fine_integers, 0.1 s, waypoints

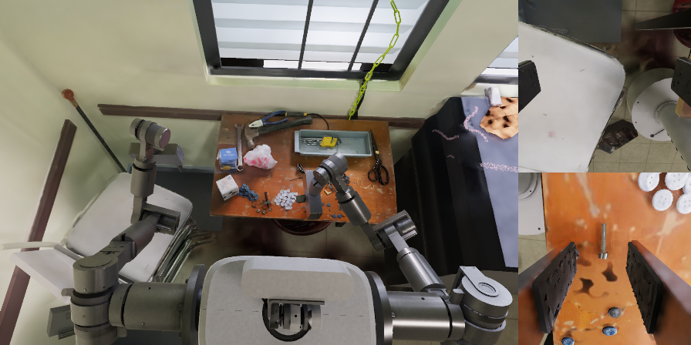R 385 -131 33, -1 0 -100, 100 8 -1, 34. L 482 424 149, 2 0 -100, 1 -100 0, 94. Camera 14 54 1251, 39 1 -92, 4 -100 0
38529,-13105,3348,-21243,-23042,98,3417,48245,42431,14866,31396,144,386,9392

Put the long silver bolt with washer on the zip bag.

38541,-13115,3001,-21235,-23069,126,2489,48498,42557,15044,31400,158,385,9392
